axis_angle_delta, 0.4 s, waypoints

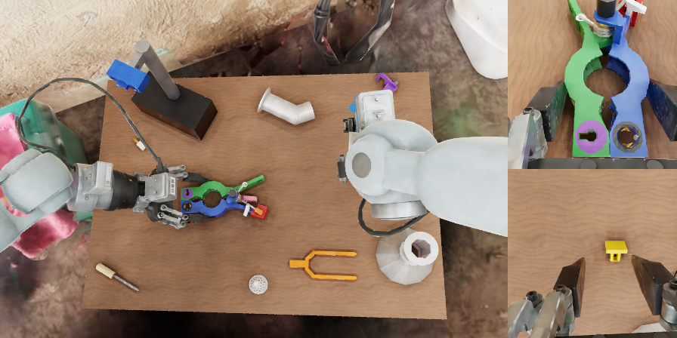R 361 -288 168, 23 0 -97, 9 -100 2, 42. L 318 -19 113, 5 -76 -64, -100 -7 0, 63. Camera 147 -199 967, 26 11 -96, 3 -99 -11

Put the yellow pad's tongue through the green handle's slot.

right position: 0.5 -0.9 -0.8; rotation: 0.02 -0.19 -0.98 2.9; gripper: 4.2
left position: 0.0 0.0 0.0; rotation: -0.40 -0.13 -0.91 0.1; gripper: 4.9
